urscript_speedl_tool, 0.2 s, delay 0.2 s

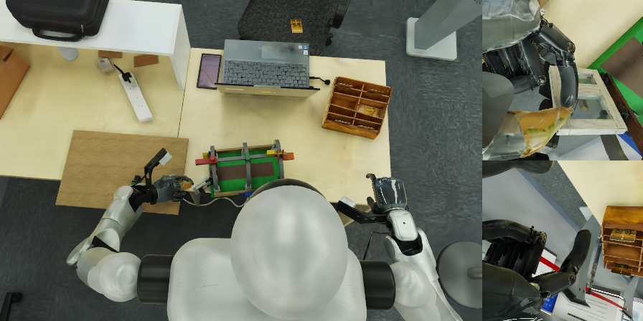R 395 1135 298, -4 91 42, -8 -42 90, 58, tips 24 99 131, 18 162 138, 2 107 74, -19 110 78, -39 109 74. L -166 1227 346, 97 -12 -19, -20 -88 -43, 3, tips 56 -120 108, 54 -131 125, 28 -105 67, 7 -114 72, -12 -119 68. Camera 1323, 0 94 33, 100 0 0

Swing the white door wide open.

speedl(in_tool([0.000, 0.000, 0.000, 0.00, 0.00, 0.00]), a=5) # right
rq_move(89) # right
set_thumb([0.000, 0.000, 0.000]) # right
set_index([0.000, 0.000, 0.000]) # right
set_middle([0.000, 0.000, 0.000]) # right
set_ring([0.000, 0.000, 0.000]) # right
set_little([0.000, 0.000, 0.000]) # right
speedl(in_tool([-0.003, 0.001, 0.013, 0.00, 0.00, 0.00]), a=5) # left
rq_move(249) # left
set_thumb([0.000, 0.000, 0.000]) # left
set_index([0.000, 0.000, 0.000]) # left
set_middle([0.000, 0.000, 0.000]) # left
set_ring([0.000, 0.000, 0.000]) # left
set_little([0.000, 0.000, 0.000]) # left
